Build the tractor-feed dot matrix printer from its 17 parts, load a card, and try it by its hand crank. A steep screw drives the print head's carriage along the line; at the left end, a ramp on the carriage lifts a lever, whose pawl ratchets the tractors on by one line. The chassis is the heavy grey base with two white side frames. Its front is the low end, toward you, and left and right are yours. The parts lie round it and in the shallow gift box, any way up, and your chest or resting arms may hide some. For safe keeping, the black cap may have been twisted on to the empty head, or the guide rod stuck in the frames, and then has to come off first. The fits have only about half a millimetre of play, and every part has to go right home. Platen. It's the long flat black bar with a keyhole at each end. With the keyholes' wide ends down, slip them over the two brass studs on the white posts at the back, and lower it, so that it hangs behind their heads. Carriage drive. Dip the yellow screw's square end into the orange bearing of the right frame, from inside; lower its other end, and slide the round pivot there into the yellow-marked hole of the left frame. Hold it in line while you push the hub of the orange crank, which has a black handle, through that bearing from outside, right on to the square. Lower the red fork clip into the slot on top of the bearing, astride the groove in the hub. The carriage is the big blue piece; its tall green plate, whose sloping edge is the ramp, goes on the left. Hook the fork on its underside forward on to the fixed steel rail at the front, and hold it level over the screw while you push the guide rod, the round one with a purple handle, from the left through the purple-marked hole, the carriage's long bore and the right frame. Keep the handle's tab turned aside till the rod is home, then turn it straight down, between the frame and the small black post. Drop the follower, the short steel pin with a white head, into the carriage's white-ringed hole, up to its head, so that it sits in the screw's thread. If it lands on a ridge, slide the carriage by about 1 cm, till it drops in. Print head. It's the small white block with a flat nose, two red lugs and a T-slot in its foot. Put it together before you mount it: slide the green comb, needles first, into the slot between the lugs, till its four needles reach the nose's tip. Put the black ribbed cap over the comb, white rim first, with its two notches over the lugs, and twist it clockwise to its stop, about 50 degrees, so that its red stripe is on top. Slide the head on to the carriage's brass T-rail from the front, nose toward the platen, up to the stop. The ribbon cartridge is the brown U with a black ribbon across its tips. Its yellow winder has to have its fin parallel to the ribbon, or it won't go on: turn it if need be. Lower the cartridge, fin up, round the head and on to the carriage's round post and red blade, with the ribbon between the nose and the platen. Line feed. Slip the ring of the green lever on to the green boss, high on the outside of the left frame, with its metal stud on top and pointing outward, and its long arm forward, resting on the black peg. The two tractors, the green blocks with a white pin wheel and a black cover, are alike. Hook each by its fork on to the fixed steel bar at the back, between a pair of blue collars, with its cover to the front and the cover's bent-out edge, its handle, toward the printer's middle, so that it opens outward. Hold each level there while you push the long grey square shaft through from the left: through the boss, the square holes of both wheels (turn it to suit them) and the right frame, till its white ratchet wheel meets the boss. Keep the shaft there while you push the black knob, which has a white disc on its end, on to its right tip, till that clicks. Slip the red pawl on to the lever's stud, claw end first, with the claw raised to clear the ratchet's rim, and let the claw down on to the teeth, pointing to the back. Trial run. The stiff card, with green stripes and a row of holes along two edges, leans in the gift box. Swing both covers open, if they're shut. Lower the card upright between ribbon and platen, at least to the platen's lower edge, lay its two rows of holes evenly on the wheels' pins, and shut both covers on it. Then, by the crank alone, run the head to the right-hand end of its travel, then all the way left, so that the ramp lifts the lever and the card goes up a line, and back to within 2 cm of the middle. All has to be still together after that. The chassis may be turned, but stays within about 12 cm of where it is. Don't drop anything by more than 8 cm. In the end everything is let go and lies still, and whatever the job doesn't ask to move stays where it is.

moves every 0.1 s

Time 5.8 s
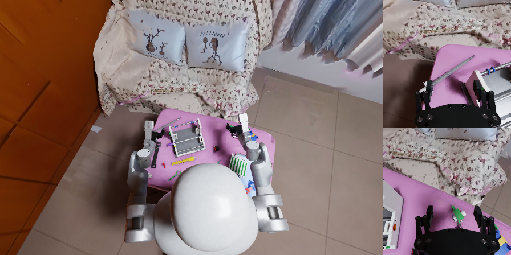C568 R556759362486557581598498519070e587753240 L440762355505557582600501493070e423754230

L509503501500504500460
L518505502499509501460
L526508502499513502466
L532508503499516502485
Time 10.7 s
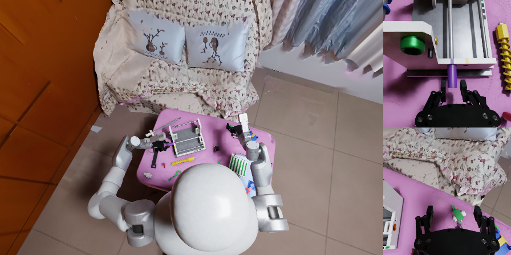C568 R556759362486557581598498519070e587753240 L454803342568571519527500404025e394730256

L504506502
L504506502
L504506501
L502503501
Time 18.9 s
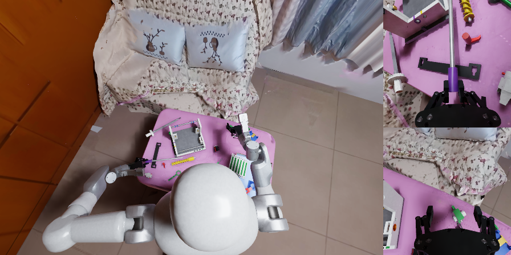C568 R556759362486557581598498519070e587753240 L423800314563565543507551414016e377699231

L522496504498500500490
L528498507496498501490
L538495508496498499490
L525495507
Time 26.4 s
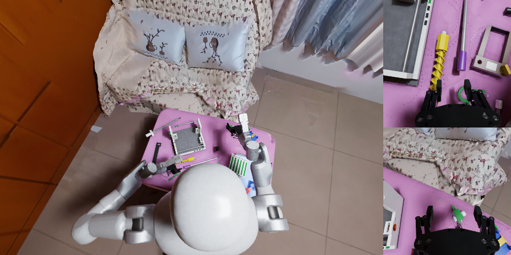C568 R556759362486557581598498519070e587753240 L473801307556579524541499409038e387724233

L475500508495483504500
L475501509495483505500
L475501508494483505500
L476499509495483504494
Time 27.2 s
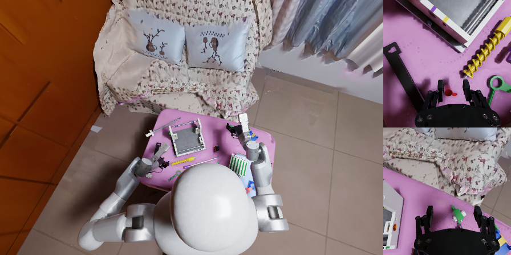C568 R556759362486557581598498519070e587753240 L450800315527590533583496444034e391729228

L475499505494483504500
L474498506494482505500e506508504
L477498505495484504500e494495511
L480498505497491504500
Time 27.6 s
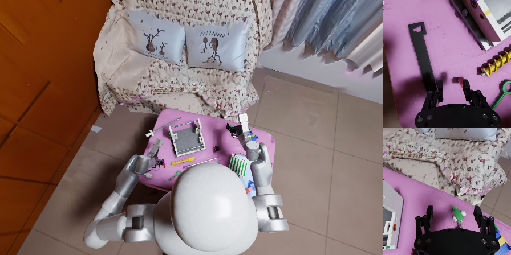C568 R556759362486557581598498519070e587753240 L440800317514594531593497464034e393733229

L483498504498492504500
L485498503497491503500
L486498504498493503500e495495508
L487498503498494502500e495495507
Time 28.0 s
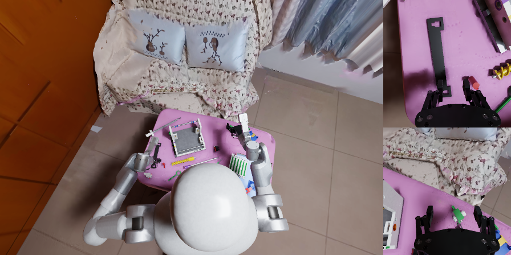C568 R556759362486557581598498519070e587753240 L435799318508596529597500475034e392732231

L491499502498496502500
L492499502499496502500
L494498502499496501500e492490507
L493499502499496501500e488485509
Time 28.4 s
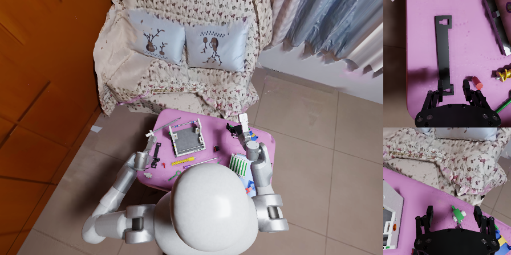C568 R556759362486557581598498519070e587753240 L433799318505596527598500481034e391731233

L488498503499496503500
L492499501499497502500
L497499501e494492505
Le494492505
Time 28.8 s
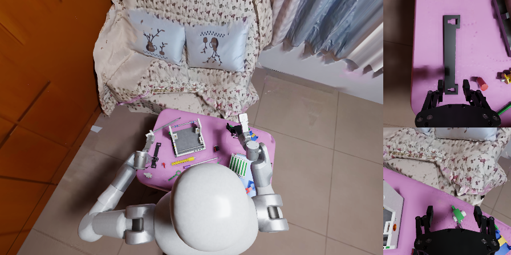C568 R556759362486557581598498519070e587753240 L430798319502597526599502485034e389727236

L497499501
hold
hold
hold
L499507501
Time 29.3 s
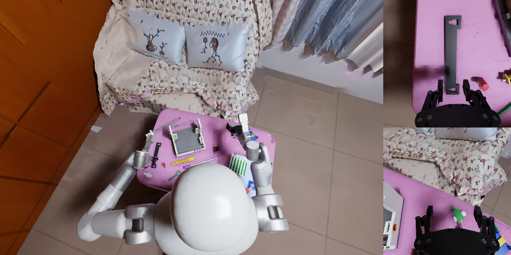C568 R556759362486557581598498519070e587753240 L430799319501596526599503484034e388727236

L499513503
L501520504e500499510
L502520504499500500500e498497513
L498515504
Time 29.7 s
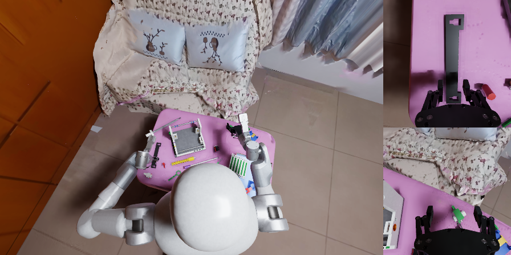C568 R556759362486557581598498519070e587753240 L430805320501597525599503484034e388727239

L499512504
L501512503
L502510501e497495509
L502508501e496493510
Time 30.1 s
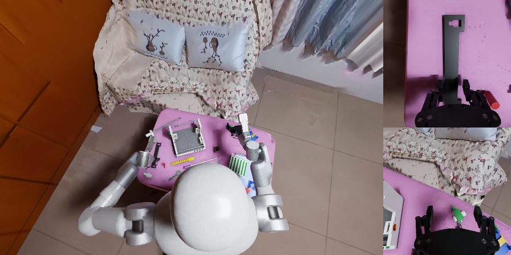C568 R556759362486557581598498519070e587753240 L430810322502597525599502484034e388727241

L497505502
L499505502
L500506502
L501507501
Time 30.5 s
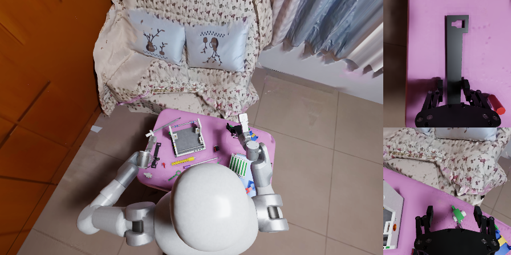C568 R556759362486557581598498519070e587753240 L430813322501597525599503484034e388726242

L501505501e498496507
L501502500e497495506
L498499501
L500500501500500500466
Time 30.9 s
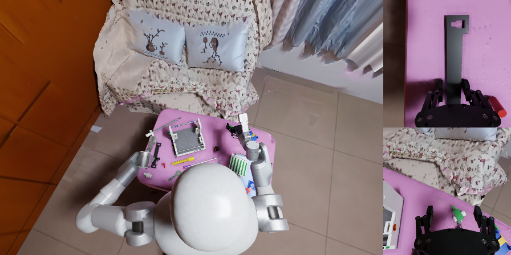C568 R556759362486557581598498519070e587753240 L430814322501597525599503484034e388725244

L500500500499500500466
L501500500500500500477
L501500500500500500477
L501501499500500500477
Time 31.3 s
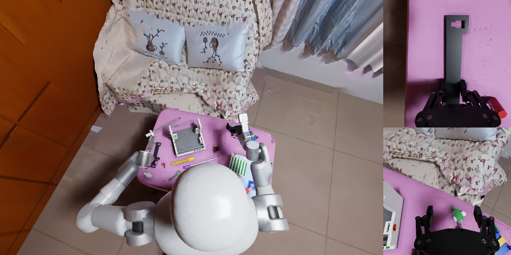C568 R556759362486557581598498519070e587753240 L430813323501597525599503485023e388725244

L501501498
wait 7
L500491500
L500483500
L500472507503502502490
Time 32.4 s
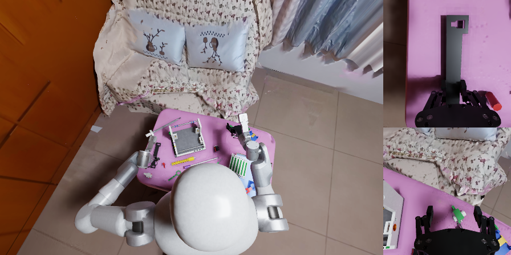C568 R556759362486557581598498519070e587753240 L430809322501597525599504484023e387724243

L501466512506504504490
L503464519510506506490
L504466522512508508490e494488506
L507467522513509509490e495489507
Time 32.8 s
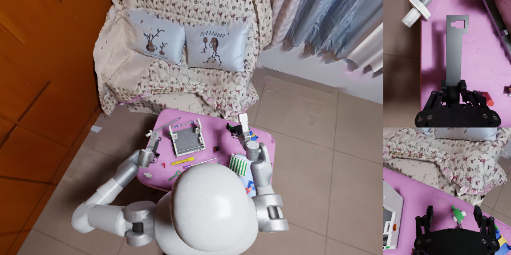C568 R556759362486557581598498519070e587753240 L431796329494592538596516476023e385721245

L506466523514509509490
L509467521514509509490
L510468519514509509490
L514470517514509509490
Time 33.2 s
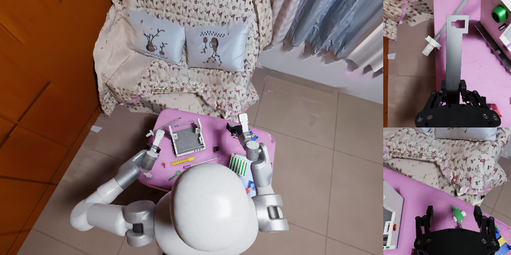C568 R556759362486557581598498519070e587753240 L434783337488581558589534470023e385719246

L516472516514509509490
L521477513513509509490
L522481511512509509490
L526486508511510509490e506506513
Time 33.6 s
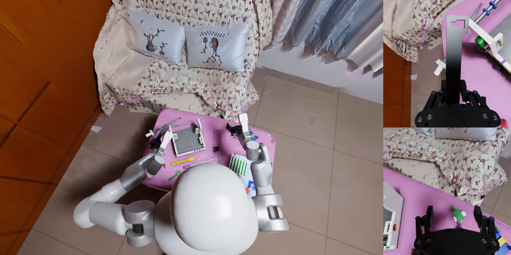C568 R556759362486557581598498519070e587753240 L441775342486566573579552467023e387722249

L526489507512509510490e507507514
L528491506512509510490
L530494505511510510490
L530497504511510511490
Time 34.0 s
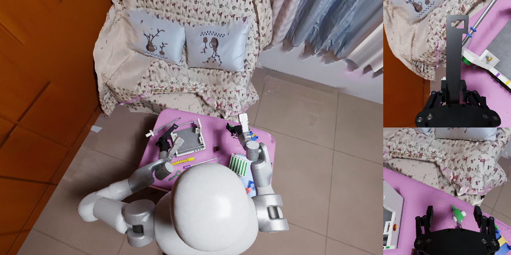C568 R556759362486557581598498519070e587753240 L452771344488550586565569469023e390726254

L530500503510509512490
L531504503510509512490
L531505505510509512490
L530509506509508513490
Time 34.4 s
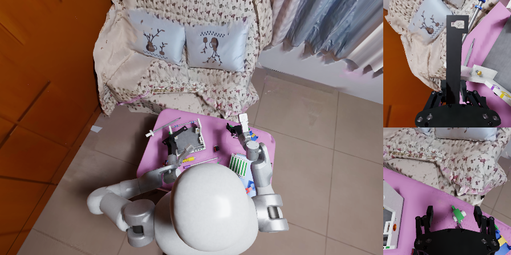C568 R556759362486557581598498519070e587753240 L464772345492534594547584473023e397732259

L530510508510508513490
L529514507510507514490
L526517507509506515490e526519510
L522520506509505515490e525519505
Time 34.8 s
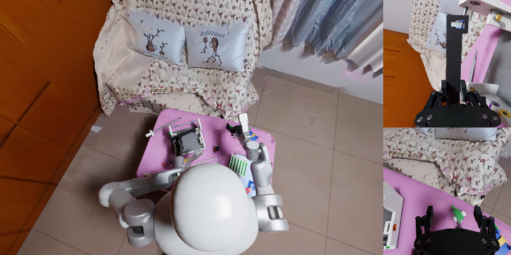C568 R556759362486557581598498519070e587753240 L473776348495520598529594483023e405737264

L516523502508504513490
L511517500505502509490
L507513502504502507490
L506511503505502507490
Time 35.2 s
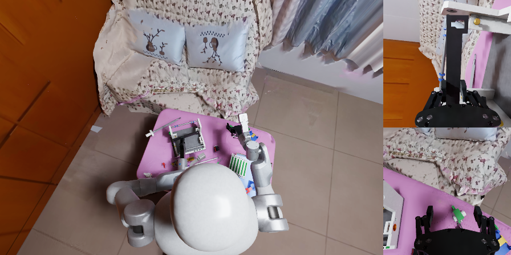C568 R556759362486557581598498519070e587753240 L478784349498509600513599491023e413742265

L505511503505502507490e511510494
L505508503504501506490e510510492
L501509501501500504490
L502506502502501503490
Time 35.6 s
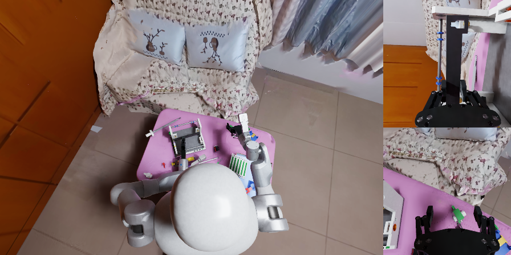C568 R556759362486557581598498519070e587753240 L480787349499504600506600496023e416745264

L502506503503501504490
L503506504503501505490
L503505503503501504490e508507494
L502502502e505506493
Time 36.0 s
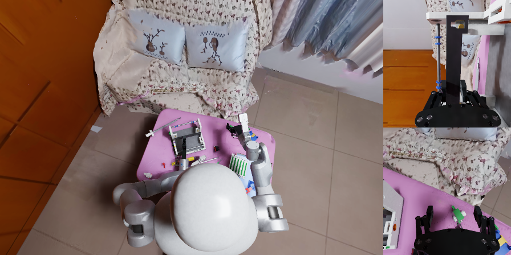C568 R556759362486557581598498519070e587753240 L481788351501499600500600501023e418746263

L499504500
hold
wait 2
L499500504499499500490
L498500506498499499490
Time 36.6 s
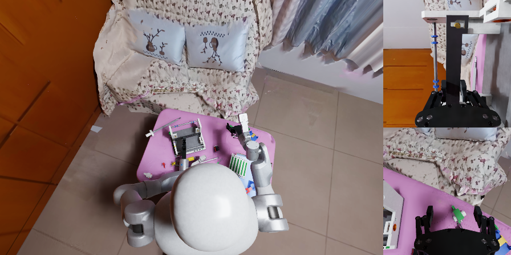C568 R556759362486557581598498519070e587753240 L481790351500500600500600500023e419747262

L497498507
L497498508499499499490
L497499507
L498497507
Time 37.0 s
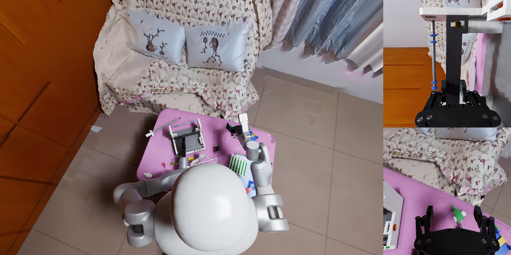C568 R556759362486557581598498519070e587753240 L480790353499503600501600497023e419746264

L498498506
L498498506e500501497
L498499507e501502497
L497501506
